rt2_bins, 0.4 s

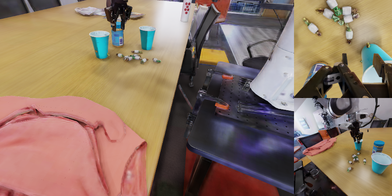R 663 -129 151, 11 -4 -99, 31 95 -1, 48. Camera 189 584 378, 31 -74 -60, -90 -43 5

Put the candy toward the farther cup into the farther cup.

0 133 127 84 128 128 130 119
